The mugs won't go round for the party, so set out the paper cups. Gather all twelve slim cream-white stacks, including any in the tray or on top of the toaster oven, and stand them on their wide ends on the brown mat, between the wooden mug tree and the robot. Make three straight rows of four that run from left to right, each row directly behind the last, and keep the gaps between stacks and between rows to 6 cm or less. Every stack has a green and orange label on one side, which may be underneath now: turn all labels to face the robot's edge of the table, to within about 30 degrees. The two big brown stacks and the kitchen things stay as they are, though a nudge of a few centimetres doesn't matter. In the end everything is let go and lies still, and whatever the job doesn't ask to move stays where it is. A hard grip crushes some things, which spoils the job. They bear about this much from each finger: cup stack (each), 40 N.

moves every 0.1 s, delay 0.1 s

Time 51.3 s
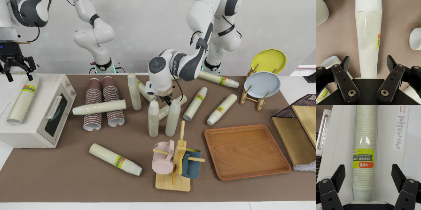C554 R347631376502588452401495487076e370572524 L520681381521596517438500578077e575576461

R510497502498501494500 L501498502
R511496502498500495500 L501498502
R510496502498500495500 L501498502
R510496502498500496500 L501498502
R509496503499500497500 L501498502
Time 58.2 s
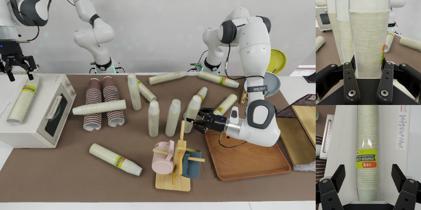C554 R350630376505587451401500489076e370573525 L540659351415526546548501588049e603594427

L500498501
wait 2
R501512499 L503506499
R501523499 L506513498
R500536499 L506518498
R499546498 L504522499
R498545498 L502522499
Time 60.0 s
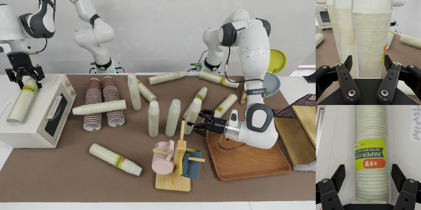C554 R351645376508586450401503490069e370572523 L542665351414525546547500588072e604596426

R494503498500497504460 L512490493
R494499499501498503460 L527477487
R494494499501499503460 L541465483500501498500
R503473497501496506460 L553451494499501494500
R511452496501493510490 L559443506498501489500
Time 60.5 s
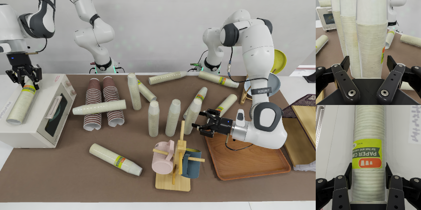C554 R351644376507586450401500488049e371571523 L550657346414526544546504589077e607594427

R533444493502484519490 L556442524496501483500
R551443492503476527490 L551439538495501480500
R566453493504470533490 L546440550494500478500
R572463493505467535490 L543444558494499478500
R575471492507465536490 L541451563493498478500
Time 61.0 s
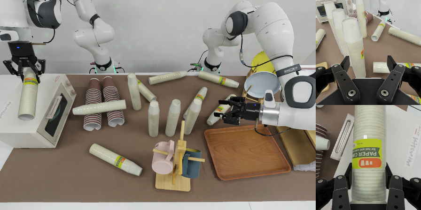C554 R369626372493588452413471459049e374569521 L571638353424549542550503587077e611581439

R574476491508465537490 L540458564492497478500
R574481488509464537490 L541463565491496478500
R576483485509464537490 L541466565491496478500
R578487484509464537490 L543469566490496478500
R580488483509464537490 L544471566489496477500
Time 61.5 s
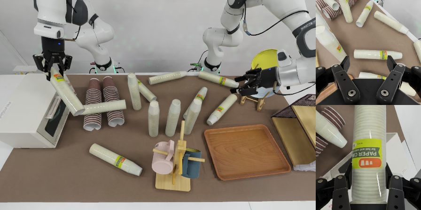C554 R400619369476585452462447424049e379565514 L588623372443575534551500586077e613565465

R582491483509465537490 L546474566488495477500
R584492484509465536490 L546475566487495476500
R586495484509465535490 L541480561487496478500
R588497485508466534490 L537484556488496479500e507501587
R588501486506467533490 L526491544490496484500e503504568
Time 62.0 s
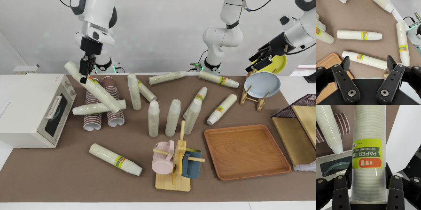C554 R433618365466577446525452416049e390560500 L606612391467593519551500586077e618559492

R589504487505468533490 L520496533493496487500
R590510489503470532490 L512502521496496492500
R590514491502471531490 L508505513498495495500
R587522495500474530490 L506507508500495497500
R585529497498476529490 L505506507500495498500
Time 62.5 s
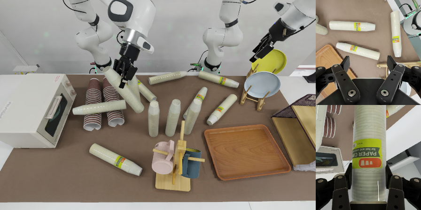C554 R466623362463566434571474435049e405559487 L610610397476596513551501586077e618560505

R576540502497480527490 L505505507500496498500
R570549505497483525490 L505503507500496498500
R555552507497489520490 L504502507500497498500
R544551507497493515490 L502501506
R529537504497497509490 L501500505
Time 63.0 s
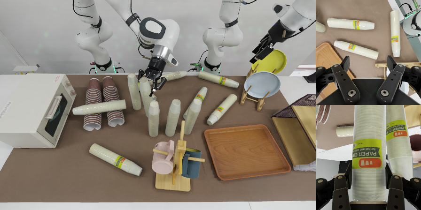C554 R489640365463555425588496453049e419562477 L611611398477596513548499588077e618560506

R519524501497499505490 L500500503
R510509499497501502490
R505498498496501501490
R503494499496502500490 L500500498
R503493500496502500490 L500500498
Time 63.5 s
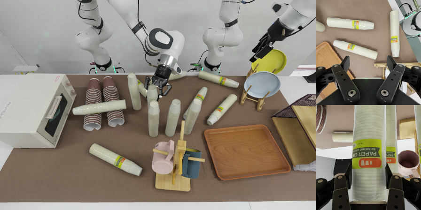C554 R495650366462552424590502456049e427565472 L611611399477597512548500588077e619561508

R503494500496502500490 L500500498
R503495500497501499490 L500500498
R503497500 L500500498
R502499500 L500500498
L500500498
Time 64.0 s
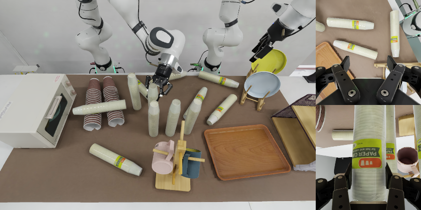C554 R496648366461551423589500455049e427565472 L611611399477597512548500588077e619561508

L500500498
L500500498
L500500498
L500500498
L500500498
R499504500498500501490 L500500498
R498508501496500501490 L500499498
R498512502497500501490 L500499498
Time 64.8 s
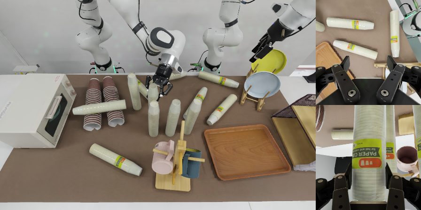C554 R496649365461549422589500455049e428566472 L611611399477597513548500588077e619561508

R498514504 L500498498
R497511504
R496506504
R496502504 L494505500500499500500
R496501504 L488511500500498500500
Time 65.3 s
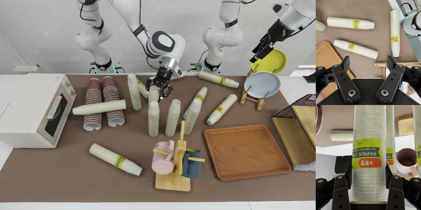C554 R496652365461548422589500455049e429566471 L611611398478597512548500588077e618560507

R496500504 L474529498501490498500
R496500504 L461545497503481496500
R496500504500500500527 L451560498504471494500
R496500504500500500527 L446567501505465493500
R496500504500500500527 L447568503504459493500
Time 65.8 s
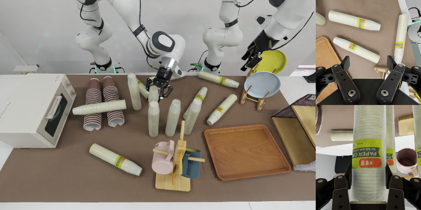C554 R496653365461548421589499455054e429566471 L599625395484598511527494596077e616560507

R496500504500500500523 L450567505504456493500
R501493510500500500510 L454565505502454493500
R506486516 L456564504502453493500
R513472528 L458564501501453494500
R518462539502501498500 L459565499500453494500
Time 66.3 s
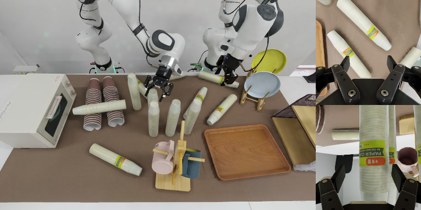C554 R497649369461546420589499455076e427565473 L580649395491599506471491595077e610560505

R513448536508503492500 L462568496499454494500
R507437528514504487500 L464570495499455494500
R495437508520506482500 L471565496498460496500
R485442493524507479500 L478560497498465496500
R477462481527509476500 L489545498498474497500
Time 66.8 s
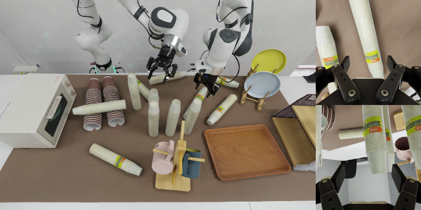C554 R499631379463558427586492450076e420562480 L566670393497600501430497571077e605559498

R475478473528511473500 L497532499499481497500
R472497469529513472500 L503517500499488498500
R471508468529515472500 L506508500499493498500
R469519469528516473500 L507503500498495498500
R468524470527517473500 L507502501498497498500
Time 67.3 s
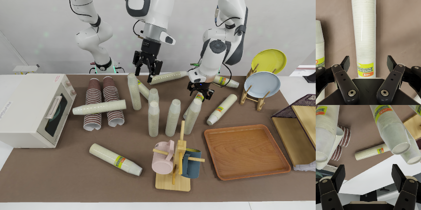C554 R482625372477590462567487427076e411560481 L562680393498600501418498557077e603560491

R467531472526517474500 L507502501498497498500
R467535472526518475500 L507502501499497498500
R465540473525517476500 L507501502499498498500
R463543475524517478500 L505501502
R460543478524516479500 L503500502
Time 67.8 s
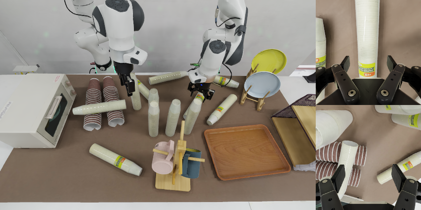C554 R465637367497600494545496411076e409560476 L563681392499600500417499555077e603560491

R458543482524516480500 L502499502
R455540485523515481500 L501498501
R452538486523514481500 L501497501
R449533488523513481500 L501497501
R446529488522512482500 L501497501
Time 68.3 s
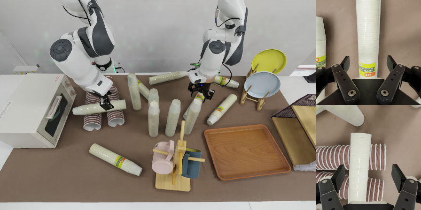C554 R442655367522594526523521405076e408564464 L564681393500600500417500555077e603560491

R450521488520510484500 L501497501
R455515488518509485500 L501498501
R470509487513506488500
R482505486509504490500
R495501484503501492500
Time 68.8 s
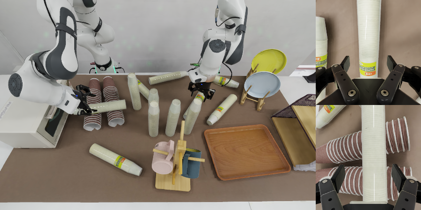C554 R423662370538581544514542410076e405568454 L564681393500600499417500555077e603560492

R503499483500500493500
R506497483498499494500
R506497483498499494500
R505498483497499494500
R505498483497500495500
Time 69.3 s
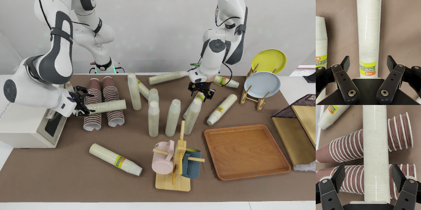C554 R423662369540580545515543411076e405570451 L564681393500600499417500555077e603560492

R502500485498500496500
R500501489
R499501494
R499500497
R500499500
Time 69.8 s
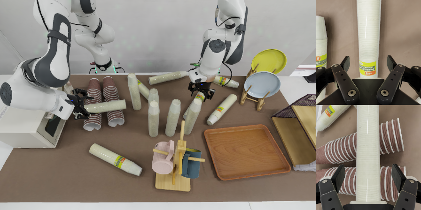C554 R423662365543579544517541410076e405571448 L564681393500600500417500555077e603560492

R501498502
R501498502
R501499502
R501499502
R501499502
R501499502
R501499502
R501499502
R501499502 L499511499
R501499502 L499523499
R501499502 L499536499
R501499503 L498548498
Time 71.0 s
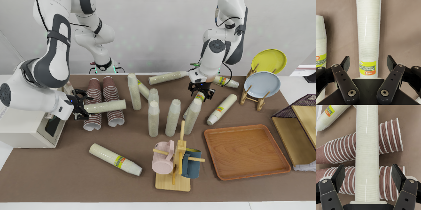C554 R423662365543579544517541410076e405571448 L564683393501600500417501556077e603560490

R501500503 L497548497
R501501503 L497544496
R501501502 L497532496
L497521496
L497512496
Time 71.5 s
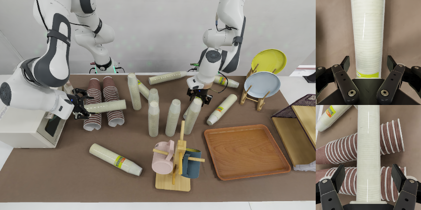C554 R423662366543579544517541410076e405571449 L564695394501600501417500556077e602560483

L497506496
L497504496
L498504497
L499504497499499501460
L499504497499499501460
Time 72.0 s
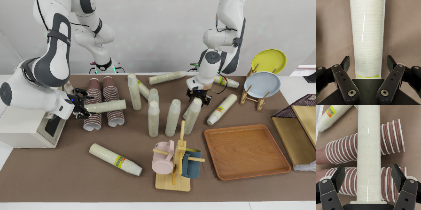C554 R424662366543579544517541411076e405571449 L564695393500600500417500556076e602560482

L499504497499499501460
L499504498499499501460
L499500500500499501460
L499495500500499501460
L494474498497502499460
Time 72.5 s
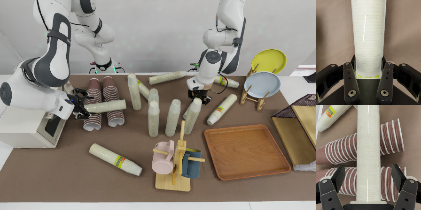C554 R423662366543579544516541410076e405571449 L564694393500600500417500556049e602560483

L490453497495505497490
L481435494489514490490
L474423492483523484490
L469426491479531477490
L467433491479534474490
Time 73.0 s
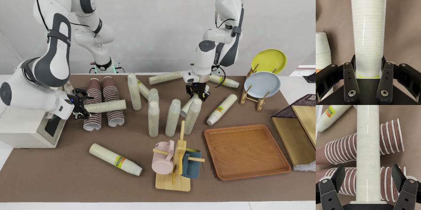C554 R424662366543579544516541410076e405571449 L558679388509599488427515567049e601560490

L469446489481536470490
L471455485483537468490
L473465482486538467490
L474472479488538466490
L474482478491539464490
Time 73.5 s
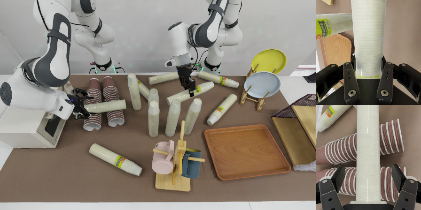C554 R424662366543579544516541410076e405571449 L546660383532580449486557581049e598560497

L473490477494541463490
L470498478496541462490
L468502479496541462490
L467505481496541462490
L465507484495541463490
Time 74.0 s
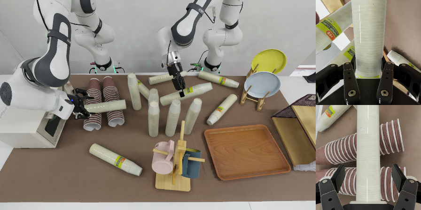C554 R424662366543579544516541410076e405571449 L535656376531555422554557562049e596561492

L467508487493540464490
L469509490491539465490
L472510491487537468490
L474510492485535470490
L480511491482531473490
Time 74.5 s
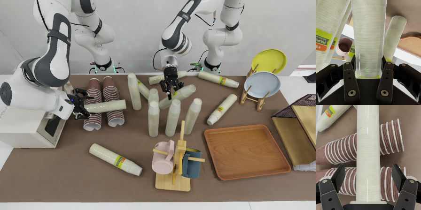C554 R424662366543579544516541410076e405571449 L523658371504531405594531514049e595561483

L485510490479527476490
L490511489478521481490
L494512489478517485490
L498512490483510490490
L500512491488506494490
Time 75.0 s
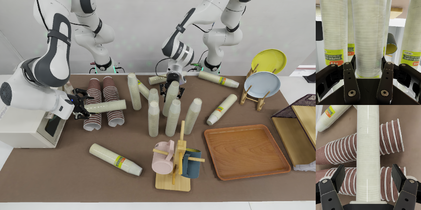C554 R424662366543579544516541410076e405571449 L518659368481506402598506481049e596563474

L501509494494502497490
L500505497497501498490
L500502499
hold
hold
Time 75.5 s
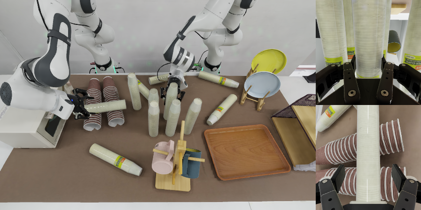C554 R424662366543579544516541410076e405571449 L518662367477501403597502477049e596565467

hold
hold
hold
hold
hold
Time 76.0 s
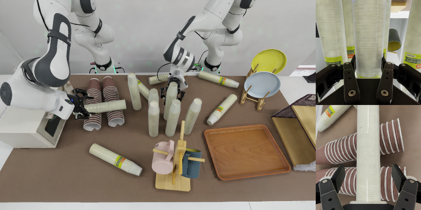C554 R423662366543579544516541410076e405571449 L518661367477500403597501477049e596565467

hold
hold
hold
hold
hold
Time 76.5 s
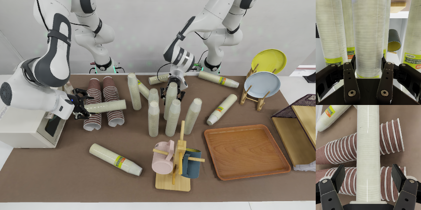C554 R423662366543579544516541410076e405571449 L519662367478500403597500478049e596566466

hold
R499510505 L501504501
R499520511 L502509503
R498532516 L502512503
R497538520 L502514503
R497535520 L501512501
R497529518499498498500 L500508500
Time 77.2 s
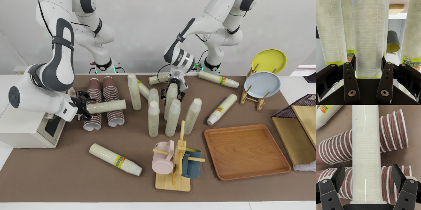C554 R423672369542579544514543411076e405571449 L519665368478500403597500478049e596566464

R498516513498497498500 L499504500
R499507508498497498500
R500499504498497498500
R499496501498498498500
R499496501498498498500 L499499500500500500528
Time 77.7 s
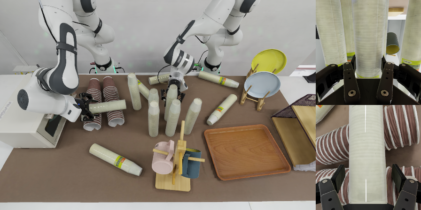C554 R423676372542579544514542411076e405570449 L519666368478500403597500478049e595567462

R499497501498498498500 L499499500500500500528
R499498501499498498460 L500499500500500500528
R499499501499498498460 L500500499500500500521
R498499502499498498460 L502496509500500500509
R498499502499498498460 L504492519
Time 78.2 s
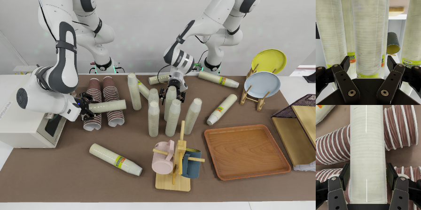C554 R423676372542579544514542410056e405570450 L519666368478500403597500478076e595567463

R498493501499498498460 L509489534503498501500
R498487501499498499460 L516485547505496502500
R504461500504504502460 L529487549513490507500
R509436500509509506490 L541489545520484511500
R521426498518519515490 L555493532524476516500
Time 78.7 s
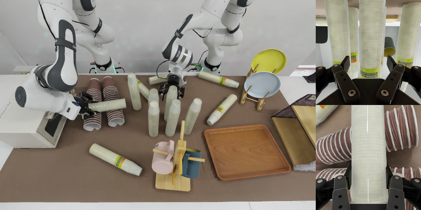C554 R424670372543579545513543411050e405569451 L522668379485513402599505486076e595564475

R530427494525526522490 L562495520525471520500
R540444492530531529490 L566499508524466523500
R544463490533533532490 L567505499524464524500
R547482488535534534490 L566508492523462524500
R548494485536535535490 L563510488522461524500
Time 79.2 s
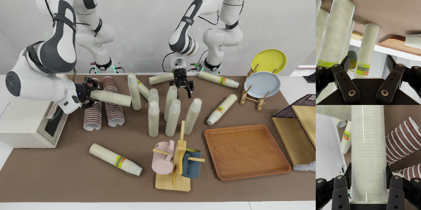C554 R435647373539575553470565430050e407570451 L543669382516541410593525528076e597560495

R551503484536535535490 L559508483520459525500
R553507484535535535490 L555507480518458526500
R555511486534534536490 L551508477516458526500
R556514489533533537490 L547511476515457526500
R556517492533531538490 L543513477516457525500
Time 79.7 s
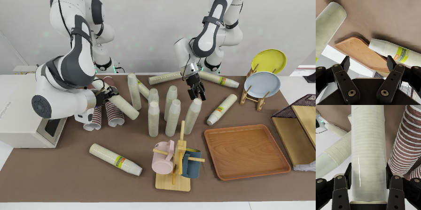C554 R452648371535565567420558485050e415581438 L567671375541568440554535577076e600560492

R556519495533530539490 L539514477516456525500
R551517498530526536490 L532514480517456524500
R546516500526522532490 L528512482518456522500
R535510501520515524490 L522511488520456520500
R527505501514510517490 L517510492521457518500
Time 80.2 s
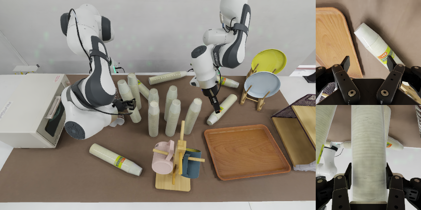C554 R471656372534553578406511534050e422594428 L586674369542589486488521597076e604562476

R517500500509506510490 L513511497524458515500
R511497499506503505490 L511511501526459512500
R508496498504502502490 L508511504525463507500
R508496498504501501490 L506512504524468503500
R507498498503501501490 L500510502518476501500
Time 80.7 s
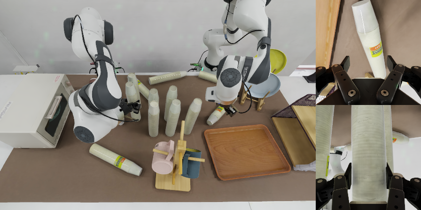C554 R473656372533552579408501538050e424598426 L596677373530590532444490582076e607568458

R507498499503501500490 L496507501514482500500
R506500498 L491503498507488501500
R504501498 L489499498503492502500
R503501499 L488496498501494503500
L488495500500495503500
